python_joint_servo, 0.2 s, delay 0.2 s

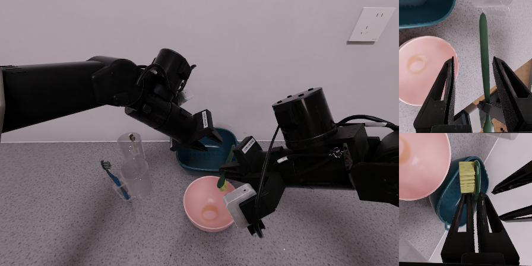R joints 41 101 -68 1 7 -98, 337 -22 213, 46 61 -64, 43 48 76, 5. L joints -33 125 -119 42 -22 -36, 412 6 218, 24 -65 -72, -11 -75 65, 41. Camera 114 36 495, 77 -1 -64, -1 -100 0
right.servo_j([0.710, 1.757, -1.183, 0.012, 0.114, -1.706])
right.gripper.move(0.005)
left.servo_j([-0.570, 2.175, -2.084, 0.736, -0.380, -0.637])
left.gripper.move(0.041)

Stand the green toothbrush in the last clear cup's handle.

right.servo_j([0.492, 1.727, -1.235, 0.119, 0.349, -1.612])
right.gripper.move(0.000)
left.servo_j([-0.567, 2.169, -2.082, 0.747, -0.381, -0.636])
left.gripper.move(0.042)
